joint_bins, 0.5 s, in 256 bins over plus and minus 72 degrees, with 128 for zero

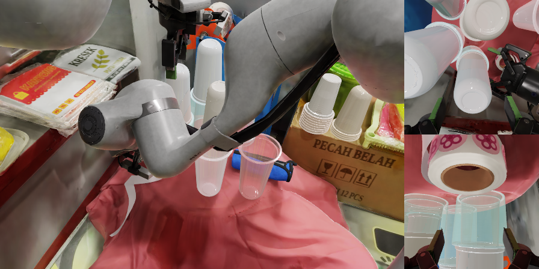R joints -6 52 56 -110 -106 103 -50, 587 84 68, 68 -35 -65, 45 89 -2, 87. L joints -23 19 8 -98 -2 116 88, 621 71 244, 0 0 -100, -98 21 0, 87. Camera -72 22 668, 73 -2 -68, 0 -100 3

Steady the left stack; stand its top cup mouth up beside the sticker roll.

128 129 127 129 128 128 127 255 128 128 128 128 128 128 128 255
